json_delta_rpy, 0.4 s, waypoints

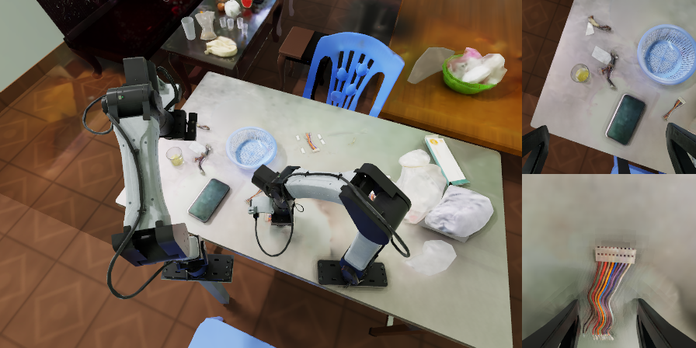R 166 -17 18, 1 1 -100, 100 2 1, 49. L 269 276 319, 48 2 -88, 1 -100 -2, 98. Camera -186 34 884, 51 2 -86, 4 -100 0

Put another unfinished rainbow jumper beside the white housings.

{"right": {"position": {"x": -3.7, "y": -5.0, "z": -7.7}, "rotation": {"roll": -1.2, "pitch": 0.9, "yaw": -0.5}, "grip": 0.51}, "left": {"position": {"x": 0.0, "y": -0.1, "z": 0.2}}}
